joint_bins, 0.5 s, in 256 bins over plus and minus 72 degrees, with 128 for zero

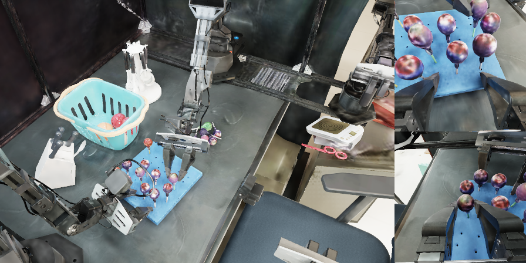R joints 15 28 21 3 -26 5, -147 105 73, -22 89 -39, 97 20 -11, 24. L joints -20 2 80 -3 -46 4, -90 189 24, -25 -79 -57, -95 31 -2, 63. Camera -426 516 782, 31 -60 -73, -89 -46 1

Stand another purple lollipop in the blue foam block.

128 126 128 128 130 128 160 128 126 128 128 130 128 255
